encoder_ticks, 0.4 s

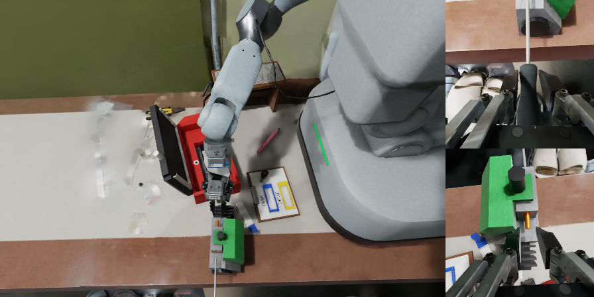R joints -25 76 -47 77 19 -40 -26, 382 179 141, 7 55 -83, 99 -12 0, 21. L joints 17 -36 49 -36 -21 -39 64, 411 436 121, -1 -54 -84, -100 9 -4, 27. Camera 379 439 911, -3 -54 -84, -100 8 -1
1767,2913,1517,2928,2262,1598,1750,21,2239,1634,2609,1634,1811,1600,2780,27

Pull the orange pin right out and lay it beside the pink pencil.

1777,2911,1502,2926,2279,1599,1763,20,2239,1638,2607,1631,1813,1604,2779,0
